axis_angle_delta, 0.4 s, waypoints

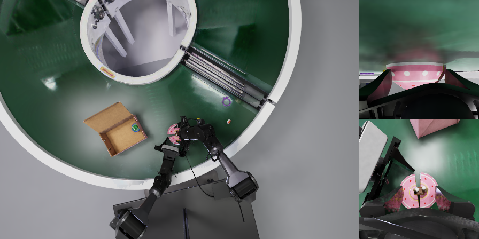R 355 -75 87, 8 51 -86, 99 -15 0, 59. L 317 -50 24, 77 -40 -50, 47 88 2, 80. Camera 380 -85 1189, 4 -2 -100, -26 -97 1

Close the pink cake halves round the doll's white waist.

right position: 0.0 0.0 0.0; rotation: -0.09 -0.31 0.95 0.1; gripper: 6.0
left position: 0.7 0.2 -0.4; rotation: 0.48 0.84 0.26 0.7
